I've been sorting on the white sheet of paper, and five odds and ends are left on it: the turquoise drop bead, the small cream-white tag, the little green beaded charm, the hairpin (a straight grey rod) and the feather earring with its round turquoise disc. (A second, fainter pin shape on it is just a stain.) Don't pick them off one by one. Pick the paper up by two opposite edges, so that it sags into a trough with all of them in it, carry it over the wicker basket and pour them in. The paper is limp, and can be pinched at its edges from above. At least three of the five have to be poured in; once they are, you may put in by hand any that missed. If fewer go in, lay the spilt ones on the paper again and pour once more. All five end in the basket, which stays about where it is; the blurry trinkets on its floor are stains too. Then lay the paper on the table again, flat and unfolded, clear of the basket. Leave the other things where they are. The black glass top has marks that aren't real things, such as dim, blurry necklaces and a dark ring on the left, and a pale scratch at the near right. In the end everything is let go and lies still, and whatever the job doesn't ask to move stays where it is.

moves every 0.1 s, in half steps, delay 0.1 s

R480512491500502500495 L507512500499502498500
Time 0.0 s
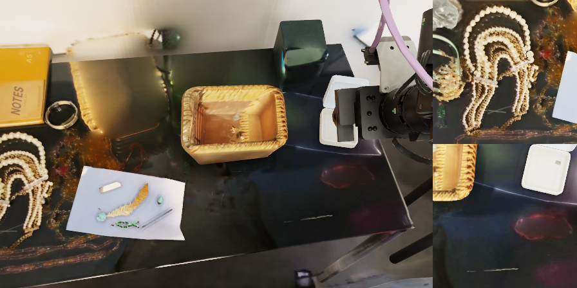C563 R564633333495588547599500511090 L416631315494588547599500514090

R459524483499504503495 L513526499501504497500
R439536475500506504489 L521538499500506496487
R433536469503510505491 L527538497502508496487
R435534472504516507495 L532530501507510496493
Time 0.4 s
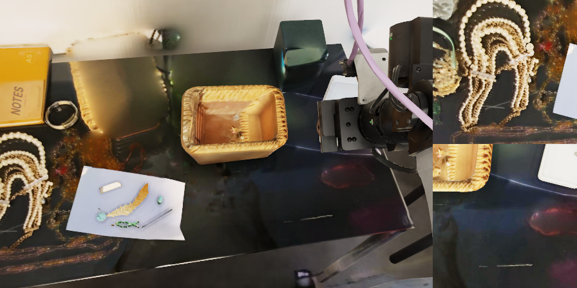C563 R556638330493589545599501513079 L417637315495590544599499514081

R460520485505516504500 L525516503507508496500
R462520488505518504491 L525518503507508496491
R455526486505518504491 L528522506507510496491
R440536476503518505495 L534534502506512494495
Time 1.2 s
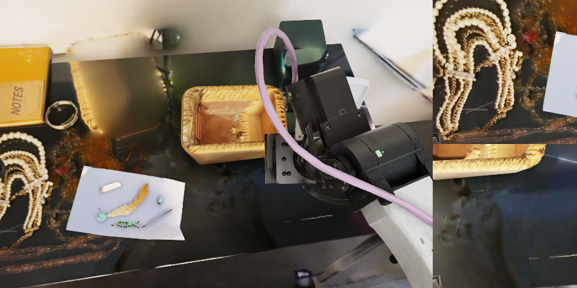C563 R536649321492589545600505508060 L424649314501590545600496506061

R460524485503518505500 L529522501506508494500
R462524488506520506491 L527518505506508494491
R458526489506520506491 L529522505507510493491
R440540479503518505495 L532532501505510492495
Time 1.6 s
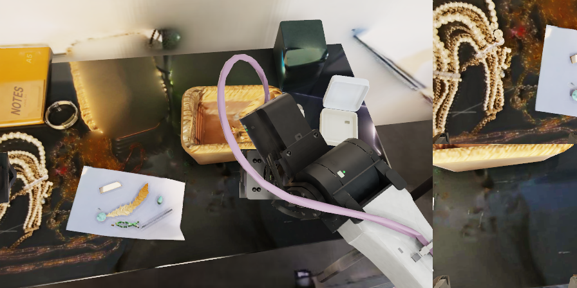C563 R527654317491588546600508505051 L427654314504590544600494502053

R459530488502516503500 L527522502506508494500
R461530491504520502492 L528520504506508494491
R455532488505520504492 L529522505507510493491
R441542481504518502495 L534532502505512492495
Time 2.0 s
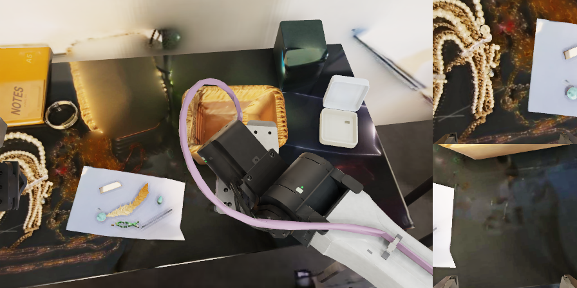C563 R518659314491589546600509502044 L430660314508590544600492499045

R461532487504516502500 L527522502505508492500
R463530490505518504491 L528520504506508494491
R463526490505518504491 L527518505507508493491
R456530487504516502495 L530522502506510494495
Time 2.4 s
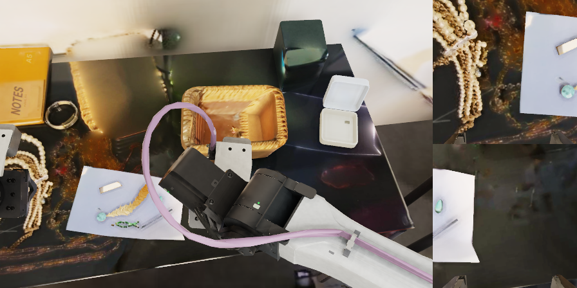C563 R509665310491588546599512498035 L433666314511589543599491495036

R461532487504514502500 L527520502505508492500
R475520494506512501500 L521510503506506494500
R485514498506512501495 L518508503506506494494
R487514499504510500494 L518506503504506495494
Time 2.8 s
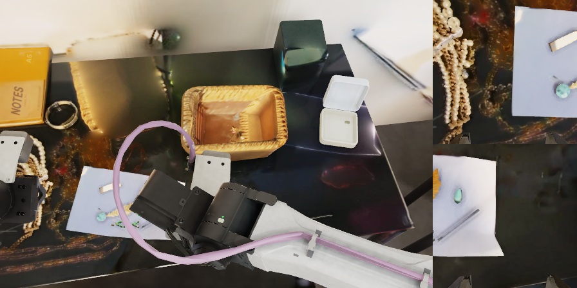C563 R503669308490589545599513495034 L435670313513589543599489493035

R489514497503508498500 L520506502504506495500
R489512497505508497500 L519504500504506495500
R492510498505508497500 L516504499503504493500
R493508500505506497500 L516504499501504494500
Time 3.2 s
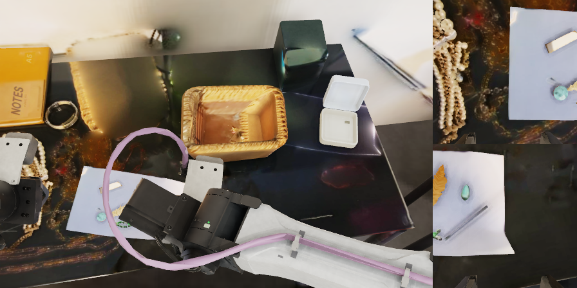C563 R499672306491589546599514493029 L437671314514589543599489491031

R493506500505506497500 L516504499501504494500
R494504502505506497500 L516504499501504494500
R497502502505504497500 L512504497501504494500
R500498504506504498500 L512502497502504496500
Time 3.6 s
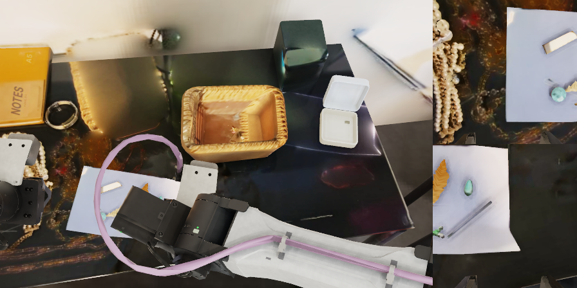C563 R498673306492589545599514492029 L437672314515589544599488490031

R502494506506504498500 L511500498
R503494505505504497500 L511498498
R505496504505504497500 L511496498
R505496504505502497500 L510496496
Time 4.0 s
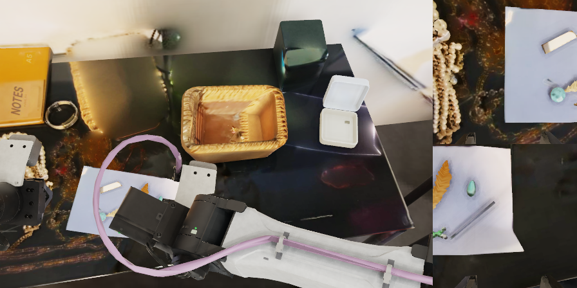C563 R497673306491588546599515491029 L438673314515588544599488490031

R505496504 L508498497
R507496503
R506498501
hold
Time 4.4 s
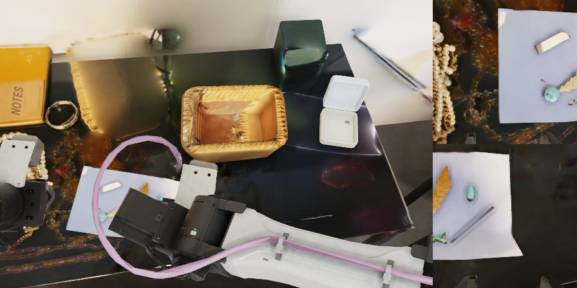C563 R498673306492587548599514491029 L439672314517588545598487488031

hold
hold
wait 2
R497516511 L504518510
R495534522 L510536520
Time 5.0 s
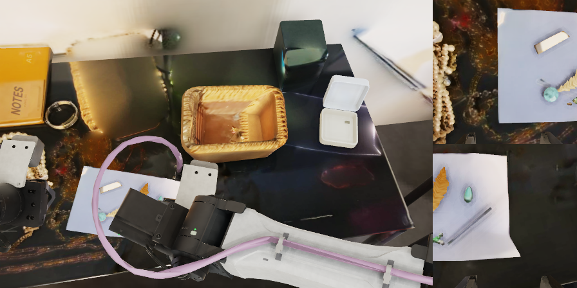C563 R498673306493587548599514490029 L439672314517588545598487488031

R495560534499502498500 L516560530
R498582542 L516576540498500501500
R497580537 L509566541
R492578533 L504564547507496503500
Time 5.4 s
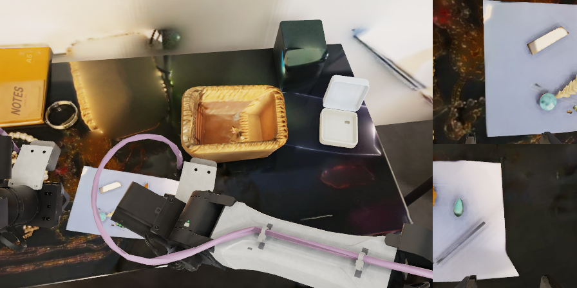C563 R499682312497588548599510487029 L443684316520589540598484487031

R487578532500496507500 L502564548509496504500
R487576527498496508500 L501562542508496505500
R486572523497494507500 L498556539508498505500
R486560518498494508500 L495544536508498505500
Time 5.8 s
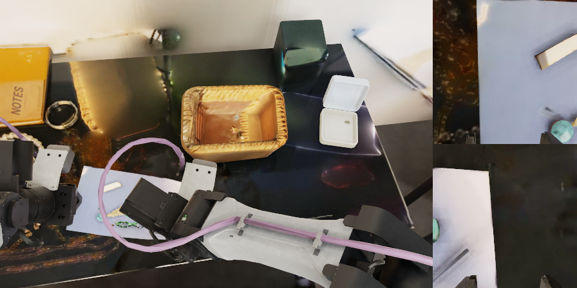C563 R499693316497588548599510487029 L445695320520589541598484487031

R485552514500494507500 L494538535508496505500
R491538508499496506500 L494528525506496506500
R493534507499496506500 L493526519505498504500
R496532505498496504500 L492524514503498505500
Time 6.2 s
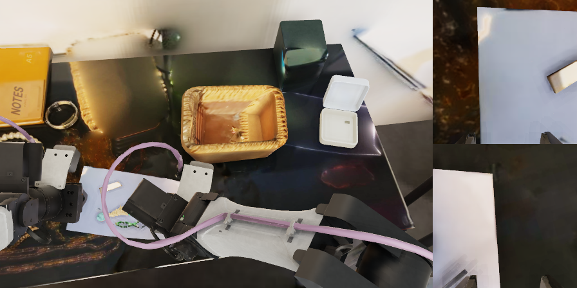C563 R497698318496587549599512488029 L445699323520588543598484487031

R501536502497496502500 L491526513
R504534500496496500500 L491524508
R504532500497496502500 L491522508
R503532501 L492524505
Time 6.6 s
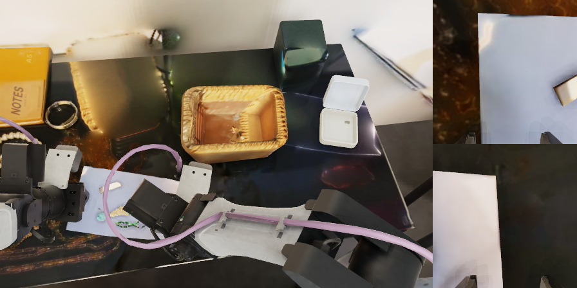C563 R497701319495587549598513488029 L445702324520588544598485486031

R503530498496496500500 L490522504
R503528498494496502500 L492522503
R505524497494496502500 L490520504
R505522497 L490516504
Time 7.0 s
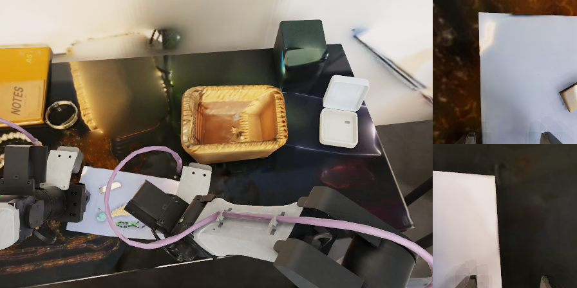C563 R497703320494587550598514488029 L445704325520587544598485486031

R506522494 L491514501
R506520494 L491510501
R507518493 L492512498
R507518493 L492512498
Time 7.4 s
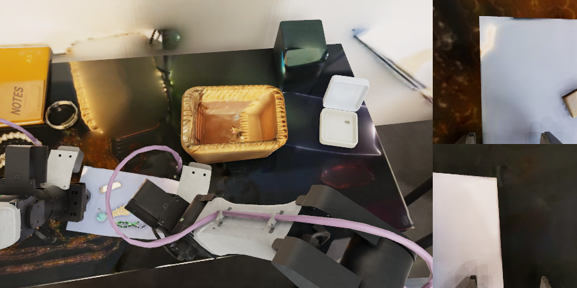C563 R497704320494587549598514488029 L445704326520587545598485486031

R507518493 L492512498
R506514494 L493510497
R502508496 L495510496
R501506497 L496510493
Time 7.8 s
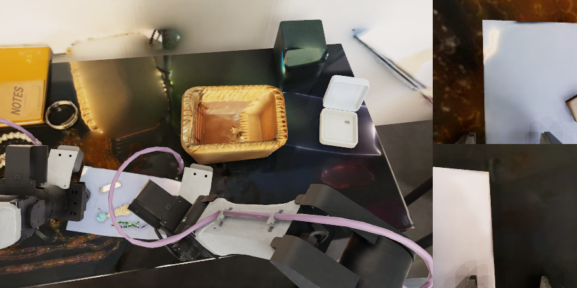C563 R497705320493587548598514489029 L445705326519587546598486486031

R502506496 L496508493
R504506495 L496508490
R504506495 L496508490
R504506495 L496508490
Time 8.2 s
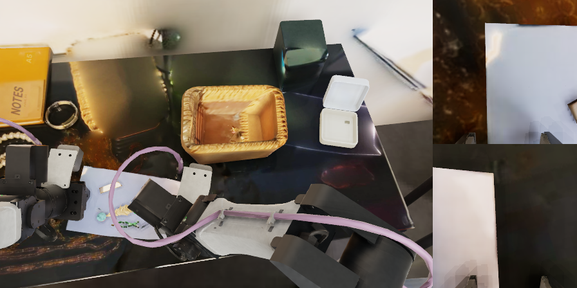C563 R497705320493587548598514490029 L445705326519587546598486486031

R504506495 L496508490
R504506495 L496508490
R504506495 L496508490
R504506495 L496508490
R499502498 L498502494
R492496503 L501496497
R492496503499502498495 L499496498496498500495
R492496503499502498495 L499496498496500500495
R494496502500500500494 L501496497497500499494
R494496502500500500494 L503494498499500498494
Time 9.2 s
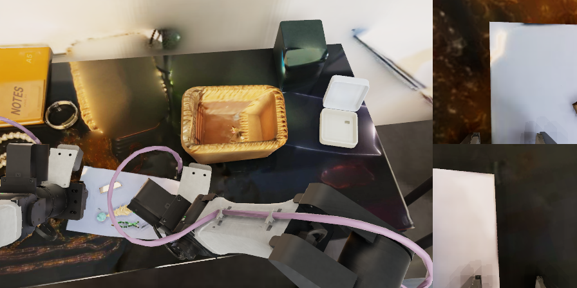C563 R497705320493587548599513490024 L444705326517588545598487487025

R494496502500500500494 L503494498499500498494
R494496502500500500494 L505494497498500497494
R494494502500500500494 L506494498500502496494
R496494500500500500494 L507494500501502497494
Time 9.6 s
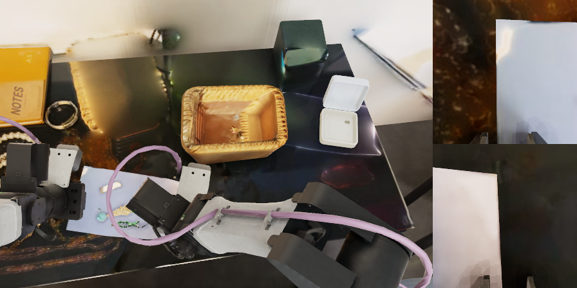C563 R496705320493588547599513490015 L444705326516588544599488488016

R497494502500502500494 L506494501502502496494
R499494503501502502495 L507492503502502496495
R499496503501502502495 L507494503502502496495
R499496503501502502495 L504494502502502496495
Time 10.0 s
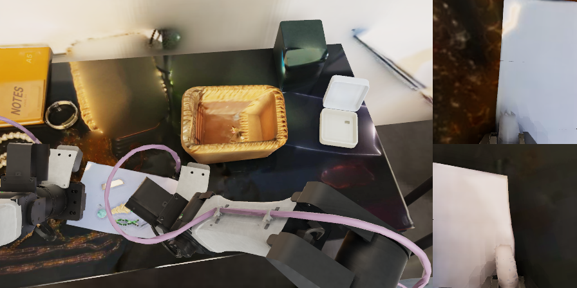C563 R496705320494588547599512490009 L444705326516589543599488488009

R499496503501502502495 L505494504503500498495
R498496504501500502495 L505494504503500498495
R497496502501500502507 L505494504503500498495
R497496502 L502494503503502498507
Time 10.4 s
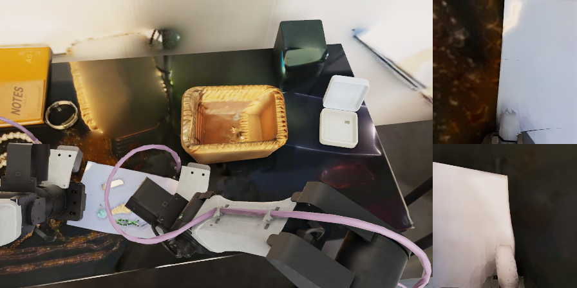C563 R496705320494588547599512489008 L444705326517589543598487488008

R497496502 L502496503
R497496502 L502496503
R495496503 L502498503
R495496503 L502498503
R495496503 L502498503
R495496503
R495496503
R495496503
R495496503
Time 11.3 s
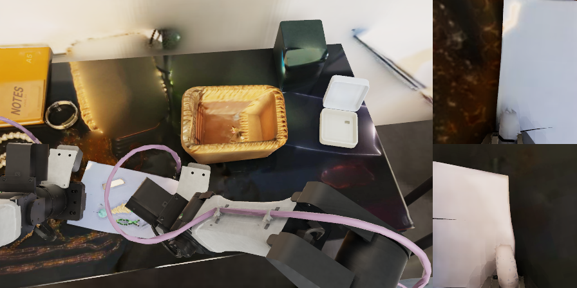C563 R497705320494588547599512489009 L444704326517588544598487488009

R495496503
R495496503
R494496502
R492482503 L502486499
R492468503 L504472500
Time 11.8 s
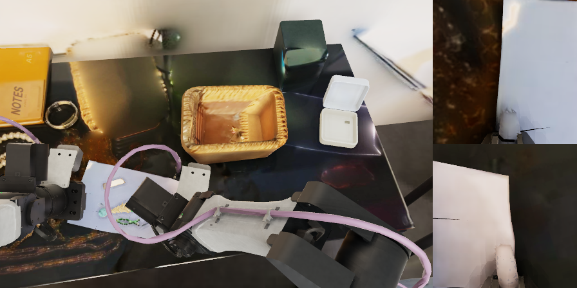C563 R497705320495588546599512489009 L445704326518588544598487487009

R486452504 L511456498496498500500
R481440503499500503500 L515448498494498502500
R475436502497500502500 L521442496490498504500
R479438497493500500500 L524442492489498505500
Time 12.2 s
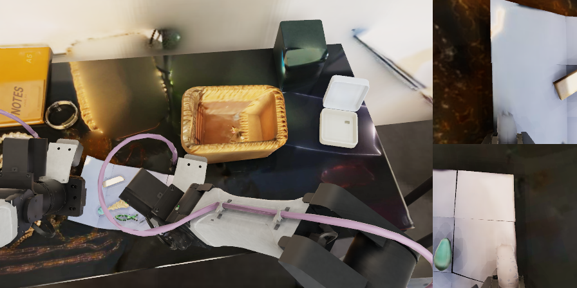C563 R493698322492588548598515489009 L447697326520587545598485486008

R498444485489500493500 L509438492485494507500
R515444479486498490500 L496436490485492510500
R525444475485498488500 L486434490485492510500
R527442476485498488500 L484436486486492511500
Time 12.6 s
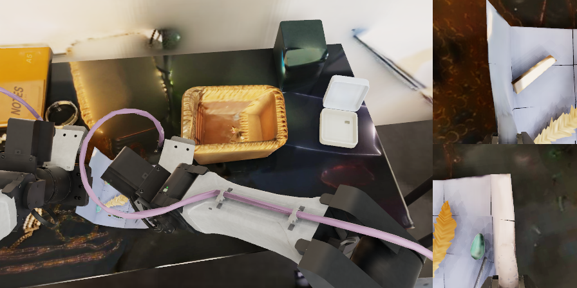C563 R488686324489588547598519489009 L452686327522588542597483485008

R528466477488500489500 L482460486487494513500
R531490478490500488500 L482482486489494512500
R532510480491500486500 L481500488491494513500
R530512484493500488500 L481500493493494511500
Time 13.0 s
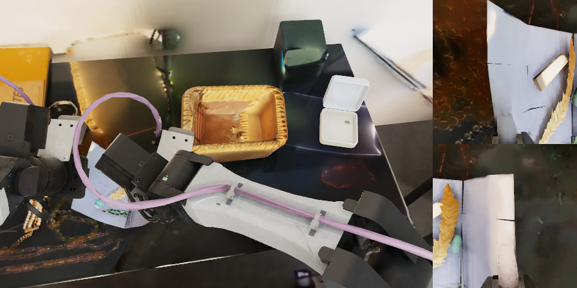C563 R487679323488589544598519489009 L452680326522589539597482486008

R525510487494500490500 L483498499497494511500
R523508488495500492500 L482496502497494511500
R520508490495500492500 L483496503500494512500
R515506493498500494500 L486496504501496509500
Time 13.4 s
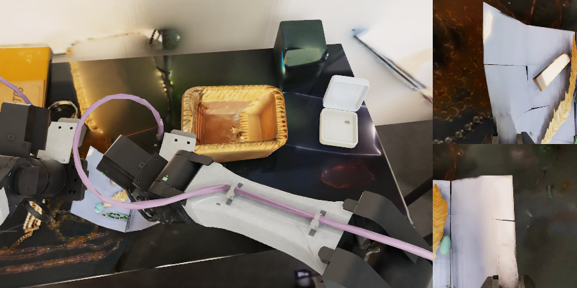C563 R489680321491590542598515488009 L451680325520591537598483487008

R511504495 L490500504500498507500
R508504497 L493500504
R506504498 L498498504
R504504500
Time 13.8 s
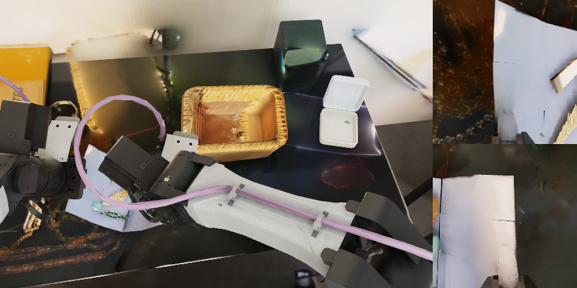C563 R490680321492591541598514488009 L450679325517591538598487488008

hold
hold
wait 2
R499478503 L502480503
R502456503 L503460505
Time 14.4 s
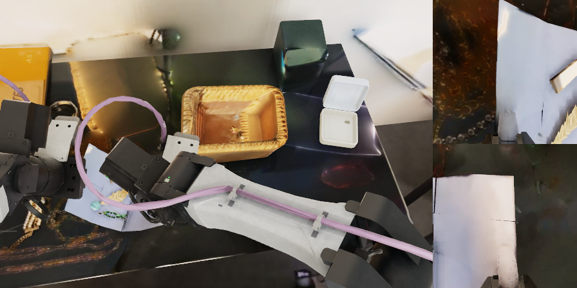C563 R491680320493591541598513488009 L450679325517591538598487488008

R509420514 L512426511
R510388524502498503500 L517406513499498498500
R528398541501494502500 L532422520497494499500
R546426547497490499500 L539452525493492500500
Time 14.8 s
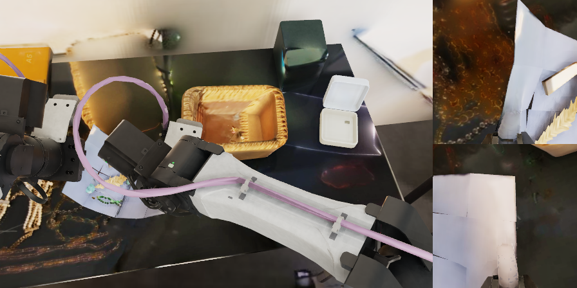C563 R492667325492589544598516487008 L453663331518589543598486487008

R546464535495488496500 L533492515487490501500
R542484537493486497500 L534508521487488501500
R538486545496482500500 L536508531489486502500
R538484556498482504500 L547502544494486502500
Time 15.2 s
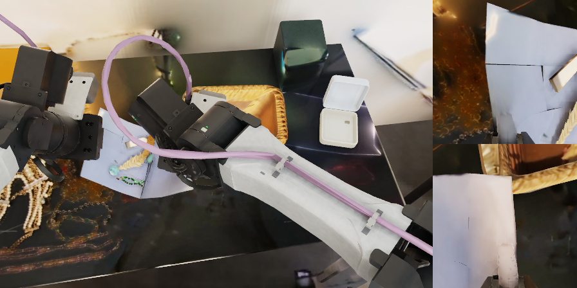C563 R503664332495591541599511488008 L461661336517590539598486490008

R543482565499482506500 L551504551497486502500
R535482567503480508500 L548506550497486502500
R530482571504478510500 L548508550497486502500
R511480555505480508500 L530506536498486501500
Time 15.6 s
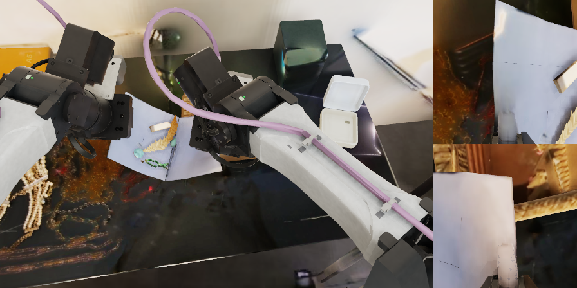C563 R513664340495592539599510489008 L470661344516591539599486492008

R510482557505480508500 L530508536498486501500
R516486566505480508500 L533506541499486503500
R525492577503480508500 L547504556499486503500
R518496567503482508500 L536510541499490503500
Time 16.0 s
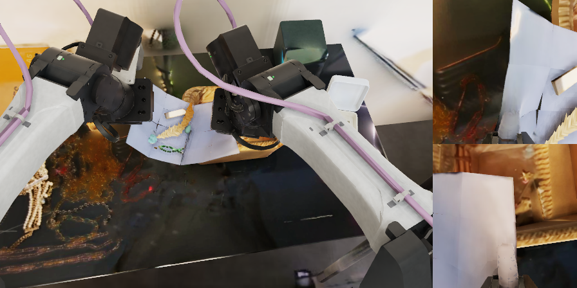C563 R522662349492591540599511494008 L479660352515590541599485497008

R514498564503480508500 L532512536498488504500
R518496567504480507500 L532512539498488504500
R523494578505480508500 L542508552499486503500
R537494585511482507500 L549514555502486503500
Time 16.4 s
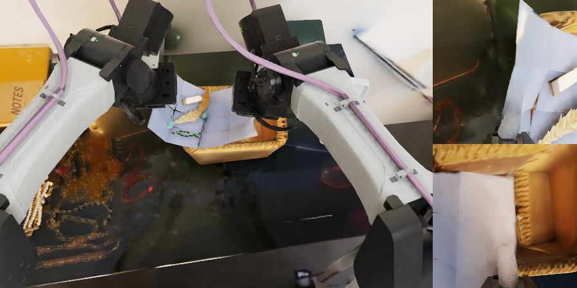C563 R529662358491591539599511497008 L487660360514589543599485500008

R536496584514480508500 L548518550505486504500
R526496576516478507500 L538516542506486506500
R518494581526478507500 L532516546518486505500
R515492588536478508500 L524514553528486506500
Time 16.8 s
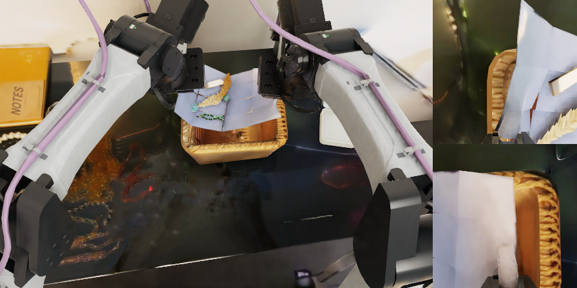C563 R538663366490590543599511501008 L496661366512588546599485503008

R507494586546482509500 L516512559539488506500
R502500579550484509500 L512516564545490507500
R491492565555486508500 L503514553548492505500
R483468560562488508500 L498486549556494503500
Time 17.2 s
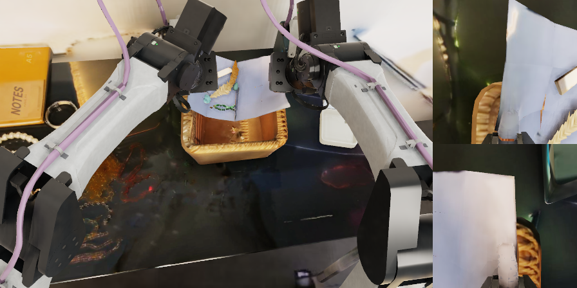C563 R542669374487582555599511508008 L499668373507581559599489504008

R484446550569490508500 L497460537562496501500
R484436543572492509500 L500434531569496497500
R485438533572492509500 L502422522571496496500
R485438528570492510500 L502426515571496496500
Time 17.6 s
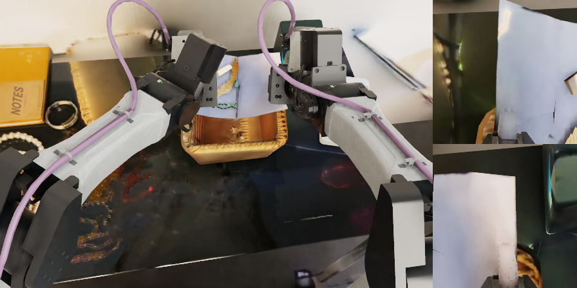C563 R542670375484567573599511512008 L499671373505566575600491502008

R485436521569492508500 L500434507567496498500
R486434516566492508500 L497438502562496497500
R486432516558492506500 L497436502552496496500
R487430517551494506500 L497430502546496495500
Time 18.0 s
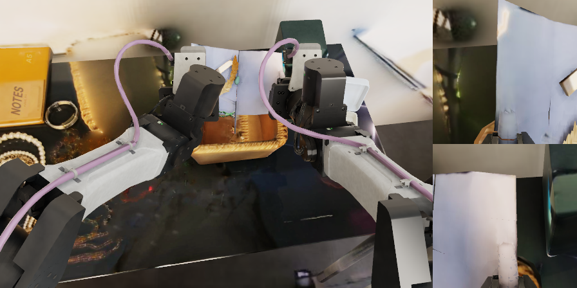C563 R542670373483550585598510515008 L500671371505548587600493498008

R488432515545494504500 L496432500541496493500
R490440506543494504500 L493440493537496495500
R488446500538494504500 L493450488533496496500
R489450497537494503500 L493456485531496497500
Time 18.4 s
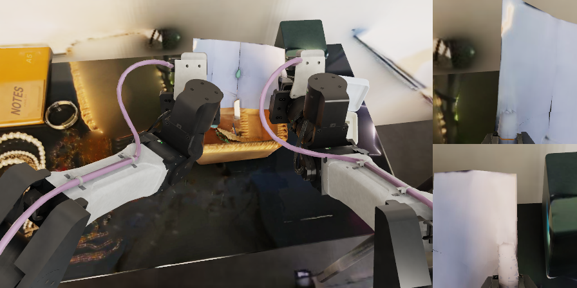C563 R543668372482539590598509516008 L501668371505536593600493498008

R488450503533494503500 L491456489526496496500
R486452509527494502500 L491456494521496496500
R486452511523494502500 L489458497517496497500
R488458510520494502500 L489462497512498497500
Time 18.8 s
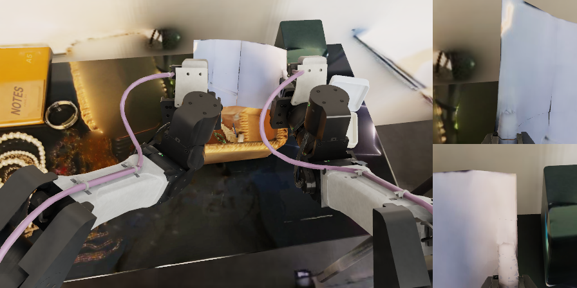C563 R543666371482533593598508516008 L501667370505530595600493498008

R486464509515494502500 L490470495510498496500
R485468507514494500500 L490472495508498497500
R487474506513494501500 L493476497508498497500
R490478504510496501500 L494486499
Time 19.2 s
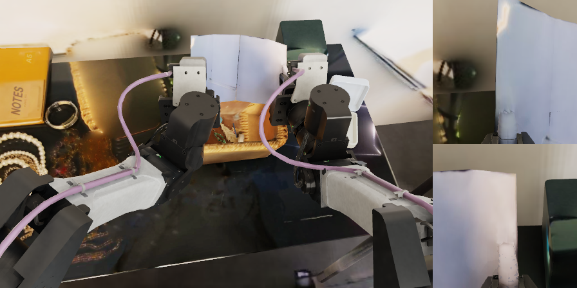C563 R542663372481528594598507518008 L500663369504526597600491498008

R495488503506496501500 L497496499
R497496502 L499504498
L500504500
L500504500
